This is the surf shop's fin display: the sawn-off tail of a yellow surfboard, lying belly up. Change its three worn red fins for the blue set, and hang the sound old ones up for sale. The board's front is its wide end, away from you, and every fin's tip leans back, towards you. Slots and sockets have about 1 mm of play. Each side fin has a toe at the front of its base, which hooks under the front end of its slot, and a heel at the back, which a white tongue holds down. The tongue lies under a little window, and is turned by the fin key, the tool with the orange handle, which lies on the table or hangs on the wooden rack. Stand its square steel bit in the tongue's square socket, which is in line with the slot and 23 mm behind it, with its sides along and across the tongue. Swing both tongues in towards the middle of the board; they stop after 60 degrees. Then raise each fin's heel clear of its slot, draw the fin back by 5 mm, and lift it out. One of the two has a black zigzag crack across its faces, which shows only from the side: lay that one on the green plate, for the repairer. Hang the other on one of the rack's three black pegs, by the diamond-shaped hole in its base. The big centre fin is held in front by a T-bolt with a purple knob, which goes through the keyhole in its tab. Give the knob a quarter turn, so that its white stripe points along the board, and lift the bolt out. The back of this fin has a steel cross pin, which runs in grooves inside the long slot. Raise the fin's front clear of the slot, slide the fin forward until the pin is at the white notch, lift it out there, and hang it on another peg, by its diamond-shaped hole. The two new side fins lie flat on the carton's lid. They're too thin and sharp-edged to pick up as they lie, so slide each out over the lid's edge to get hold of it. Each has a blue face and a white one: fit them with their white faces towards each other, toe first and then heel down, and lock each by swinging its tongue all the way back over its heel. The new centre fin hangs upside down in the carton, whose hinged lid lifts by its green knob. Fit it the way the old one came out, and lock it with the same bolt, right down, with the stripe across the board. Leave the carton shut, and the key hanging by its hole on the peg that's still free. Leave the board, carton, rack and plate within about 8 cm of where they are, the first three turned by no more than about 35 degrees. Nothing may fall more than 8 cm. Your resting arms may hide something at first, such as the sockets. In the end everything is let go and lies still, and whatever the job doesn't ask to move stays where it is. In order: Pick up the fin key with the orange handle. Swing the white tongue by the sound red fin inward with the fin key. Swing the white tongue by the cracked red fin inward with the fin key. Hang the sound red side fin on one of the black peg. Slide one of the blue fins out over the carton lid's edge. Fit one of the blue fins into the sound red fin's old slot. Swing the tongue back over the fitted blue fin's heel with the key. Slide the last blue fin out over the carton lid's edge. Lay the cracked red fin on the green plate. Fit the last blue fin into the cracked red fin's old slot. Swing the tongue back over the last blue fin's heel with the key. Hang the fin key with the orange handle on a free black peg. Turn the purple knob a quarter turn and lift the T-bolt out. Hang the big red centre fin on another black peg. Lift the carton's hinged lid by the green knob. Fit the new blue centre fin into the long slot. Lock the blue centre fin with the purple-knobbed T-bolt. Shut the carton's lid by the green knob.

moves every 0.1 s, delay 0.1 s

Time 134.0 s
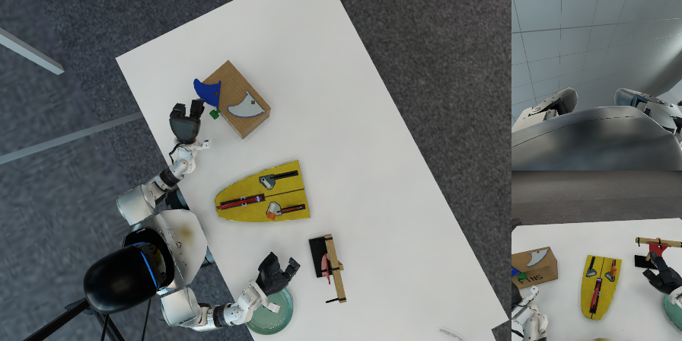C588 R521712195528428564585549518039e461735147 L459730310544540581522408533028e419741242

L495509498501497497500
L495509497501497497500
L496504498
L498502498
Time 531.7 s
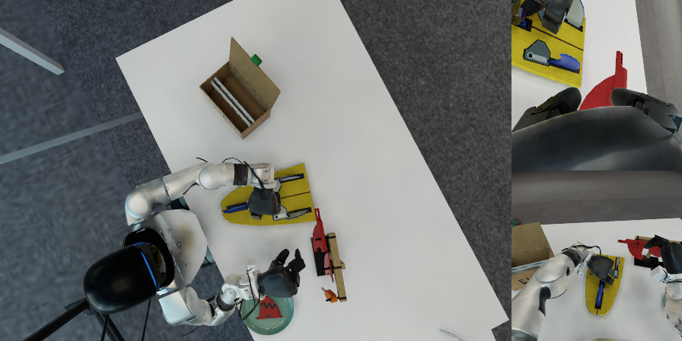C588 R527716201541558570567428520031e473734152 L508752233506600494464497407016e471704252

L501502504
L500502503
L500502503
L501502503
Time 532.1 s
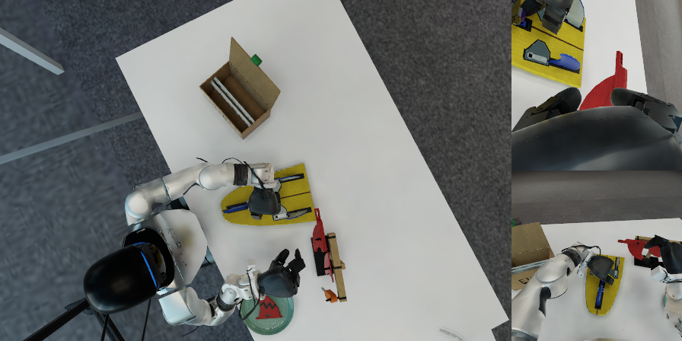C588 R527716201541558570567428520031e473734152 L508752233506600494464496407016e471704252

L501502504
L501502504
L500502503
L500502503
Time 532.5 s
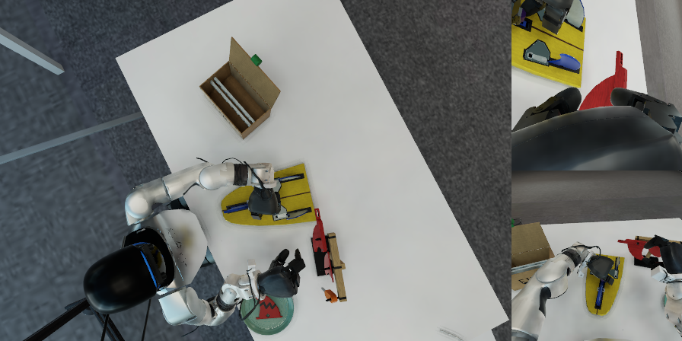C588 R527716201541558570567428520031e473734152 L508752233505600494465496407016e471704252

L501501503502498500522
L501501504502498500522
L501501504501498500516
L502498502500498500511
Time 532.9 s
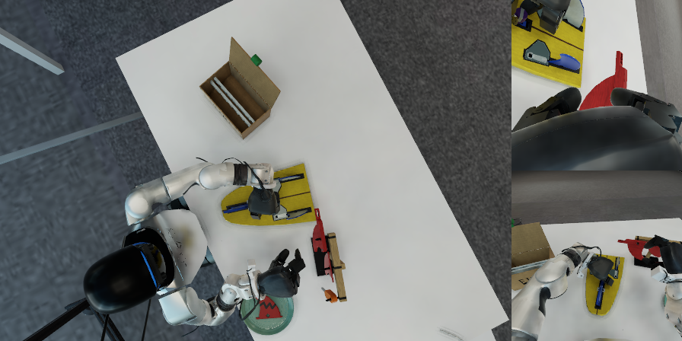C588 R527716201541558570567428520031e473734152 L507753233504600496465498406022e470704253

L503497503500498499508
L503497503500498499507
L503497502500498499506
L503497502499498499505
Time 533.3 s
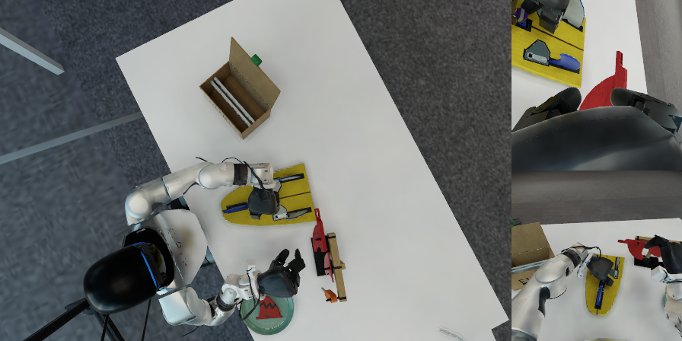C588 R527716201541558570567428520031e473734152 L507753233504600497465498406027e470704253

L503497501499498499505
L504496502499498499505
L504496502499498499505
L504496502500498499505
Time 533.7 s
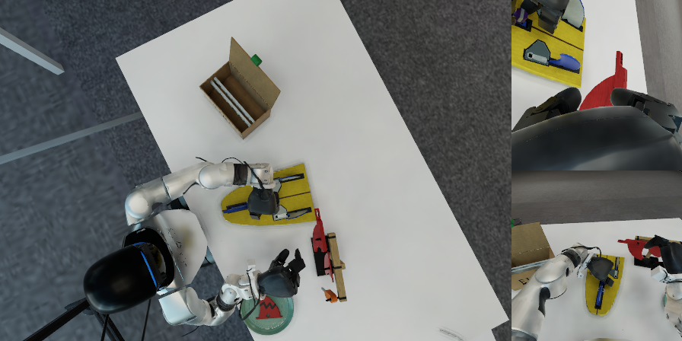C588 R527716201541558570567428520031e473734152 L507753233504600496464498407027e470704253

L504496502500498499505
L504496502500498499505
L504496502
L503483502
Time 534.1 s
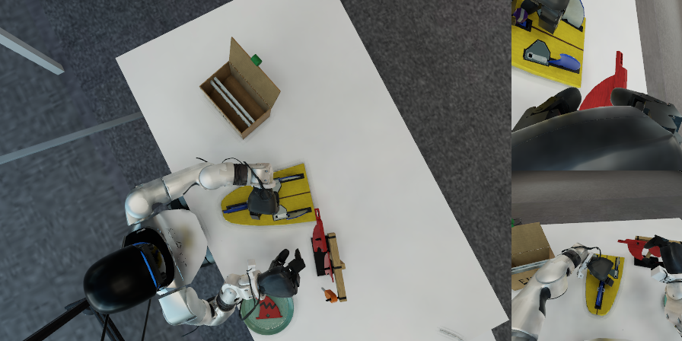C588 R527716201541558570567428520031e473734152 L507753233503600496465498406028e470704253

L502469502
L501461505498495498505
L500463505496493497500
L500468514493486495505
